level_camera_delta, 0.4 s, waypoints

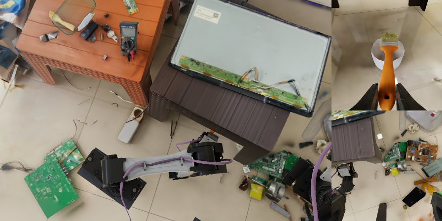R 348 745 29, 25 89 37, 82 1 -57, 90. L 177 1250 217, 48 41 77, 85 1 -53, 18. Camera 1021, 0 97 25, 100 0 0

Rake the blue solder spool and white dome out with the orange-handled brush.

R500500500 L451483453474507516486
